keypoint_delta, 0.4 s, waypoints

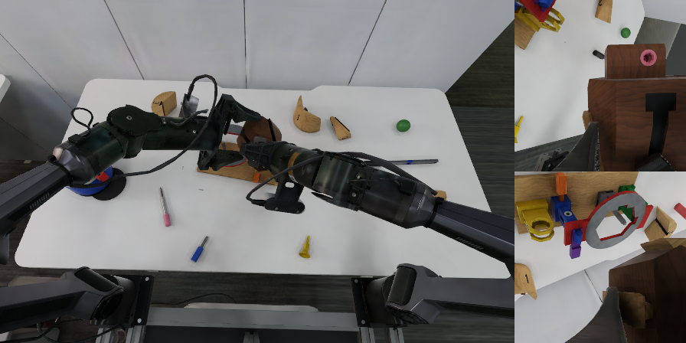R 27 468 273, -39 71 60, -89 -46 -3, 65. L -18 451 302, 80 51 30, 38 -84 40, 95. Camera 765, 2 90 44, 100 -2 0

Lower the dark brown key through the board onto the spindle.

R499495497460479501533518501 L494498498502500500494506497
